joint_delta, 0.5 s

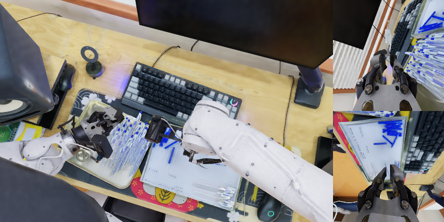R joints 26 -52 -35 -111 -4 -17 60, 352 -132 132, 0 9 -100, 100 -3 0, 9. L joints 73 -36 -25 -109 110 27 -3, 373 95 112, 77 -63 -12, -43 -37 -83, 8. Camera 205 -112 958, 25 8 -96, 31 -95 0

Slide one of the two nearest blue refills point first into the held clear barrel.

R449763449541155195253499 L540428470621247533797492
